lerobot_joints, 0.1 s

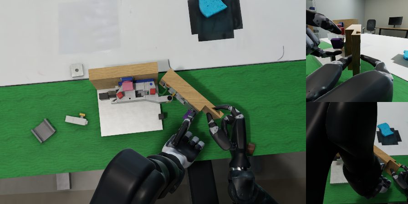R joints -7 -27 37 -18 27 4 -47, 421 -137 93, 64 76 4, 77 -64 1, 14, tips 6 100 171, 8 133 184, -6 94 121, -25 98 124, -43 98 120. L joints -126 -4 -139 -20 97 -11 -18, 408 -83 118, 88 -48 -7, -7 1 -100, 40, tips 5 112 164, 5 174 168, 14 113 108, 34 116 106, 51 119 104. Camera 306 23 1218, 13 -1 -99, -5 -100 0
{"right_j1.pos": -6.6, "right_j2.pos": -26.6, "right_j3.pos": 36.9, "right_j4.pos": -18.1, "right_j5.pos": 26.6, "right_j6.pos": 4.4, "right_j7.pos": -47.2, "right_grip.pos": 15, "right_thumb_x.pos": 6.4, "right_thumb_y.pos": 99.7, "right_thumb_z.pos": 170.6, "right_index_x.pos": 8.4, "right_index_y.pos": 133.3, "right_index_z.pos": 184.5, "right_middle_x.pos": -6.4, "right_middle_y.pos": 94.3, "right_middle_z.pos": 120.6, "right_ring_x.pos": -24.6, "right_ring_y.pos": 97.7, "right_ring_z.pos": 123.8, "right_little_x.pos": -42.9, "right_little_y.pos": 98.4, "right_little_z.pos": 120.0, "left_j1.pos": -125.7, "left_j2.pos": -3.7, "left_j3.pos": -138.6, "left_j4.pos": -20.1, "left_j5.pos": 97.2, "left_j6.pos": -10.9, "left_j7.pos": -18.3, "left_grip.pos": 43, "left_thumb_x.pos": 4.6, "left_thumb_y.pos": 112.3, "left_thumb_z.pos": 163.9, "left_index_x.pos": 5.0, "left_index_y.pos": 174.5, "left_index_z.pos": 167.9, "left_middle_x.pos": 13.9, "left_middle_y.pos": 112.7, "left_middle_z.pos": 108.3, "left_ring_x.pos": 34.5, "left_ring_y.pos": 115.7, "left_ring_z.pos": 106.2, "left_little_x.pos": 51.2, "left_little_y.pos": 119.4, "left_little_z.pos": 104.3}

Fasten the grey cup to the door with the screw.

{"right_j1.pos": -6.4, "right_j2.pos": -26.6, "right_j3.pos": 36.7, "right_j4.pos": -17.2, "right_j5.pos": 26.3, "right_j6.pos": 2.8, "right_j7.pos": -46.8, "right_grip.pos": 0, "right_thumb_x.pos": 6.4, "right_thumb_y.pos": 99.6, "right_thumb_z.pos": 170.6, "right_index_x.pos": 8.5, "right_index_y.pos": 132.6, "right_index_z.pos": 184.2, "right_middle_x.pos": -6.4, "right_middle_y.pos": 94.3, "right_middle_z.pos": 120.6, "right_ring_x.pos": -24.6, "right_ring_y.pos": 97.7, "right_ring_z.pos": 123.7, "right_little_x.pos": -42.9, "right_little_y.pos": 98.4, "right_little_z.pos": 119.9, "left_j1.pos": -122.5, "left_j2.pos": 2.9, "left_j3.pos": -138.6, "left_j4.pos": -19.5, "left_j5.pos": 101.3, "left_j6.pos": -4.3, "left_j7.pos": -14.3, "left_grip.pos": 51, "left_thumb_x.pos": 4.6, "left_thumb_y.pos": 112.7, "left_thumb_z.pos": 163.8, "left_index_x.pos": 5.0, "left_index_y.pos": 174.4, "left_index_z.pos": 167.9, "left_middle_x.pos": 13.9, "left_middle_y.pos": 112.7, "left_middle_z.pos": 108.3, "left_ring_x.pos": 34.5, "left_ring_y.pos": 115.7, "left_ring_z.pos": 106.2, "left_little_x.pos": 51.2, "left_little_y.pos": 119.4, "left_little_z.pos": 104.3}
